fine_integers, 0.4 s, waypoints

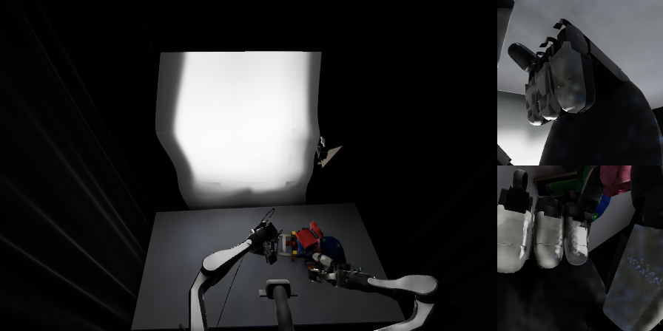R 395 -257 120, 91 34 -23, 5 46 89, 25, tips 30 101 75, 33 49 80, 25 75 10, 40 75 -2, 55 74 -17. L 505 -66 76, 64 -58 -51, 8 70 -71, 35, tips 34 -103 70, 35 -42 73, 16 -73 11, 31 -72 -3, 44 -72 -18. Camera -56 55 1193, 70 -2 -71, -4 -100 -2
39483,-25742,11970,7412,17885,10459,2505,3036,10116,7493,3292,4936,7956,2484,7483,990,4012,7472,-165,5509,7421,-1750,50483,-6649,7607,-2488,22559,-9754,3477,3447,-10349,7010,3462,-4230,7279,1622,-7273,1093,3054,-7240,-349,4394,-7191,-1776

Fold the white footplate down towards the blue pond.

39699,-25445,11793,7394,17869,10449,3101,3046,10013,7474,3291,5050,7919,2483,7483,989,4011,7472,-165,5509,7421,-1750,50667,-7057,7407,-2426,22648,-9730,3204,3447,-10358,7012,3462,-4222,7282,1621,-7273,1092,3048,-7240,-354,4395,-7191,-1775
